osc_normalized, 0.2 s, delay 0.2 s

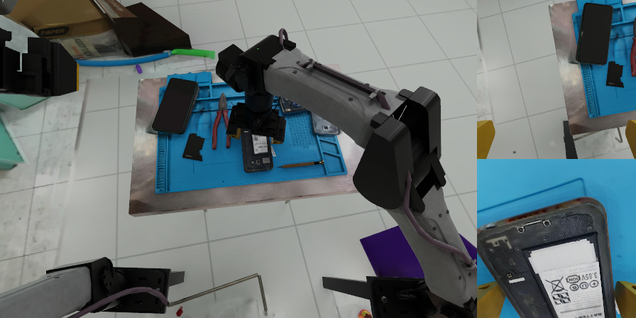R 350 30 21, -3 -2 -100, -14 -99 2, 78. L 274 349 307, 45 -2 -89, -3 -100 1, 94. Camera 51 62 566, 40 1 -92, 3 -100 0

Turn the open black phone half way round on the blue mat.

[0.003, 0.000, 0.014, -0.002, -0.008, 0.000, -0.29, 0.000, 0.000, 0.000, 0.000, 0.000, 0.000, -1.00]
